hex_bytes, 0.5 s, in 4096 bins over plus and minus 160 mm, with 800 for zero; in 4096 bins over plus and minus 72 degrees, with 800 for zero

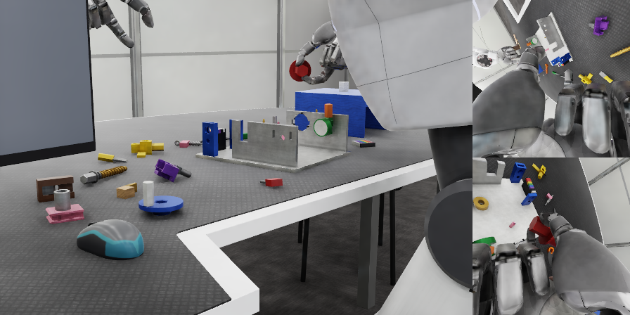R 148 65 1313, -87 44 -24, -45 -89 1, 22, tips -50 -81 195, -48 -112 195, -28 -79 94, -8 -80 88, 11 -86 81. L -170 -13 1006, 66 75 7, -63 50 59, 52, tips -55 69 193, -54 133 194, -26 85 90, -5 87 85, 13 92 75. Camera 251, 0 20 98, 100 0 0

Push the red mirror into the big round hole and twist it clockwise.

76A8B77A387B80F6C3EAA8008008008008008008008008008008008008008008008008008008008008006E5800800800800800800800800800800800800800800800
